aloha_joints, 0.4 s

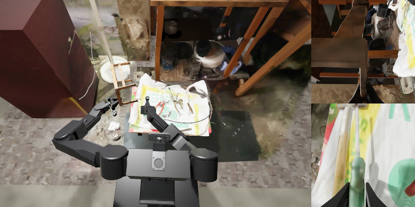R joints -33 -10 48 -68 -34 -37 55, 495 122 73, 44 35 -83, 18 -94 -30, 19. L joints 44 -62 -73 78 -17 27 37, 492 292 239, 58 -81 -1, -1 0 -100, 3. Camera -136 12 1262, 51 1 -86, 3 -100 0
[0.765, -1.075, -1.280, 1.367, -0.293, 0.475, 0.637, 0.03, -0.568, -0.166, 0.836, -1.184, -0.601, -0.648, 0.966, 0.19]

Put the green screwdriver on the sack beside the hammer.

[0.765, -1.075, -1.280, 1.367, -0.293, 0.475, 0.637, 0.00, -0.573, -0.172, 0.853, -1.087, -0.676, -0.639, 0.870, 0.00]
